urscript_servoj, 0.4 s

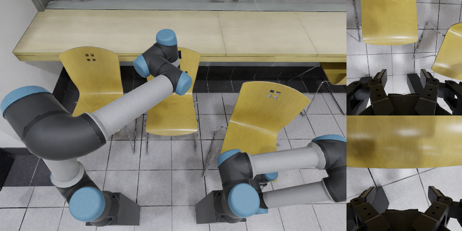R joints -266 -12 143 -221 -88 -66, 160 -553 -285, 4 -1 -100, -34 -94 0, 85. L joints -224 -75 87 -107 -96 -43, 521 -46 266, 0 -14 -99, -1 -99 14, 56. Camera -81 -11 988, 51 -3 -86, -2 -100 2
servoj([-4.6409, -0.2181, 2.4956, -3.8623, -1.5333, -1.1587]) # right
rq_move(0) # right
servoj([-3.9018, -1.3132, 1.5119, -1.8680, -1.6737, -0.7526]) # left
rq_move(87) # left

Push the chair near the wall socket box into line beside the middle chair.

servoj([-4.5461, -0.1867, 2.3842, -3.7879, -1.5372, -1.0657]) # right
servoj([-3.9018, -1.3120, 1.5119, -1.8680, -1.6737, -0.7532]) # left
rq_move(86) # left
